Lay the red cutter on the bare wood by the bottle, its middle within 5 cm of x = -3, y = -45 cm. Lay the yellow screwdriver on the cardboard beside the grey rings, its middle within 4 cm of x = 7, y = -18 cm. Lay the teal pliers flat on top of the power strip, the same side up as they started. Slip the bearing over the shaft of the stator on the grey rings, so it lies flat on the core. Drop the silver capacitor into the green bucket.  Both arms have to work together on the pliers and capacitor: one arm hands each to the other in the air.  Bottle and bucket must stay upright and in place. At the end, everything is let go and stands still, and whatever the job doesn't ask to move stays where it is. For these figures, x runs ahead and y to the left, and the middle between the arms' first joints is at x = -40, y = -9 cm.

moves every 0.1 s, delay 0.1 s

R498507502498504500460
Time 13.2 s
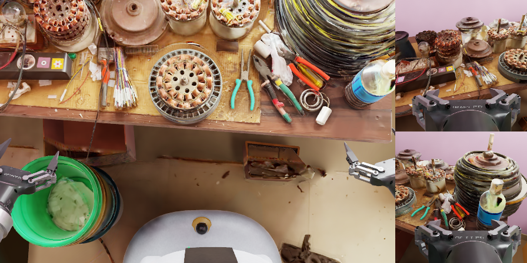C579 R593741297478555580596498528102e588705149 L421744294518558579596505474102e423694145

R496513505495508501460
R490517508493512503460e500509507
R489520510492514502465e542486505
R484523509491513502477
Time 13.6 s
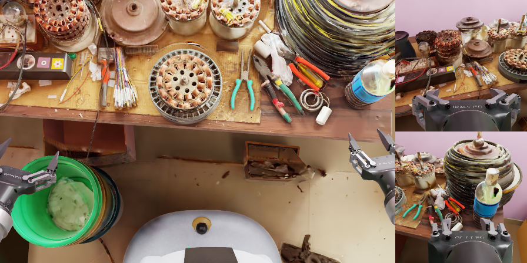C579 R593747300491561578600502509049e593706153 L421744294518558579596505474102e423694145

R484529505489513502488e578479528
R483531505488515502500e562499541
R484530507489515501500e541520549
R484528510490515502500e520535551
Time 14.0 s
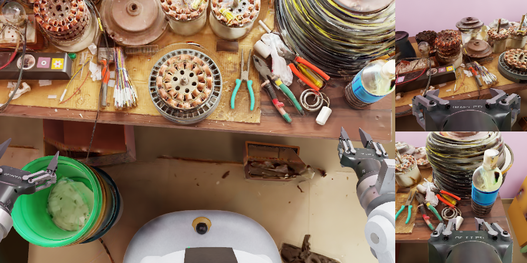C579 R589758302507573568599504486038e612706165 L421744294518558579596505474102e423694145

R485525511491514502500
R488523512491514502500
R487521512492513503500e484538542
R492513510496508502500e496519530
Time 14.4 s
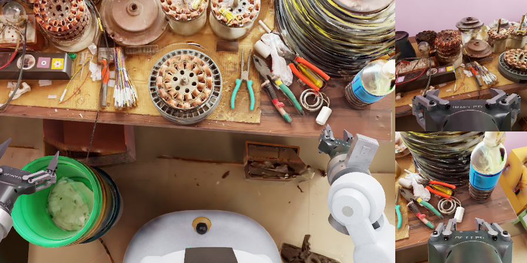C579 R585767305517581556594503467038e611719180 L421744294518558579596505474102e423694145

R493511507497506501500
R496513504495507500500
R493512505496507502500e500510525
R495509505497506502500e512502524
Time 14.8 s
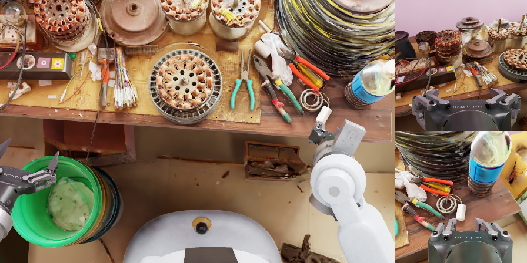C579 R582773307522585548589503455038e607727191 L421744294518558579596505474102e423694145

R500506504498503499500
R498506503498503500500
R497506502498503500500e511498517
R497506503498503501500e517495520
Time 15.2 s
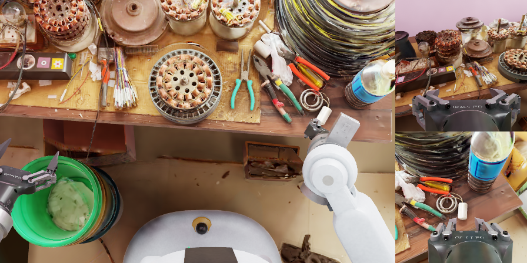C579 R581775308524586545587501451038e608728197 L421744294518558579596505474102e423694145

R500505503498503499500
R500505502498503500500
R498503501e508497508
Re511494506
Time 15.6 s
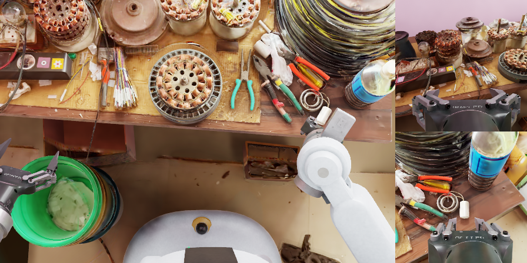C579 R580777309525588541585501447038e611728202 L421744294518558579596505474102e423694145

hold
hold
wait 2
R502509503
R504518506
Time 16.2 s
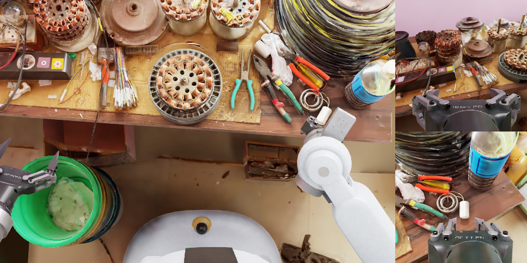C579 R581778309525587541585500448038e613727204 L421744294518558579596505474102e423694145

R503514504
R503512504e511494508
R502513506e512493510
R505513506
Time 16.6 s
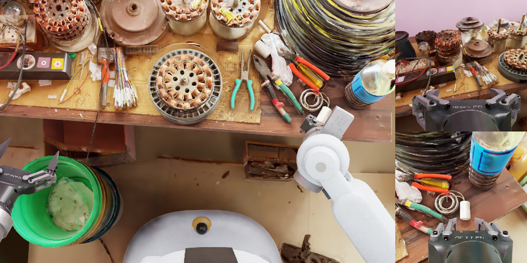C579 R582783311525588541585500447038e614726205 L421744294518558579596505474102e423694145

R503511504
R502506503
R502505502
R501505503e506496506
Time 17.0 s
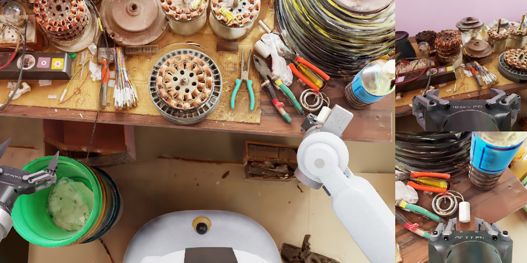C579 R583787313525588541585500447038e616725207 L421744294518558579596505474102e423694145

R502505503e507496506
R502505503
R501506503
R501505503
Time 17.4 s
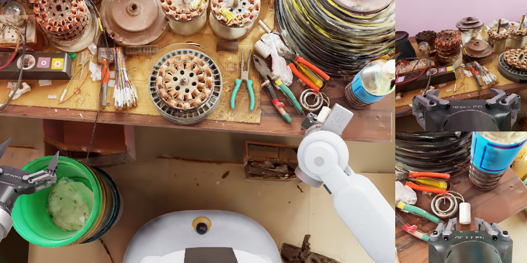C579 R584790314525588541585500448038e617724208 L421744294518558579596505474102e423694145

R501502502
hold
hold
hold
R499500501500500500462
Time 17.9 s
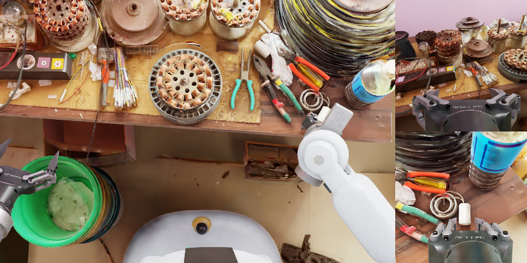C579 R584790314525588541585500448038e617725208 L421744294518558579596505474102e423694145

R499500501500500499462
R500500500500500499474
R500500500500500500477
R500500500500500500477
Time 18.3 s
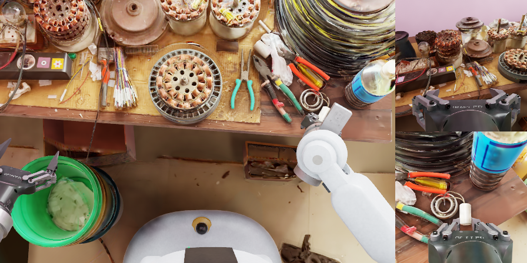C579 R584790314526587541585499448023e617725209 L421744294518558579596505474102e423694145

R500500500500500500477
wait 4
R499487498 L507500503500505501460
R497473495 L515501506499510501460
R489465498501494500490 L519501509499514502460
R482466499501489500490 L520502510499515502471e456488523
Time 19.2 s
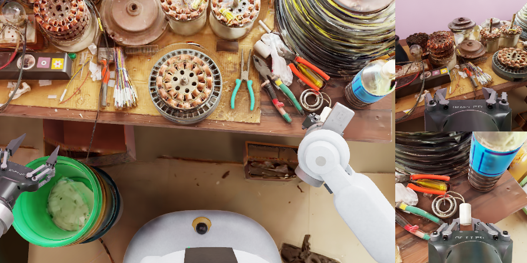C579 R582783312525588541587499450023e619723209 L427744297527560575592506462062e414693149

R485473500501491500490 L515502508499511502483e462486520
R481480502501488500490e522483515 L518503507498513502492
R476483502500484500490e528477520 L524503510498517502500
R475481503501482499490 L525501513498518503500
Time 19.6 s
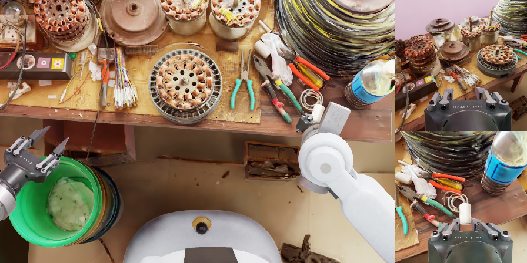C579 R575775312518588544593499463023e623720212 L434744300539562568584507446045e400689158

R473482503501482500490 L525502512498518503500e457485546
R471484503500482501490e517482520 L525502512498519502500e459481550
R472484504501482500490e518480525 L525503511498519503500
R473485505501481499490 L524503512499518503500
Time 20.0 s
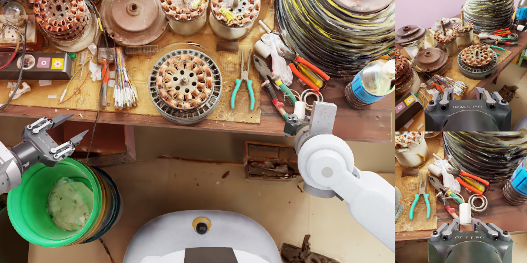C579 R563768313504588548600500492023e630713221 L447744306555566552562509422045e381683181

R469487504500482500490 L525502512498518502500
R469488506501483500490e506490525 L523503513498518503500e474464568
R467488506501482500490e510482532 L523503513499519503500
R469490506500481499490 L522504512498518503500
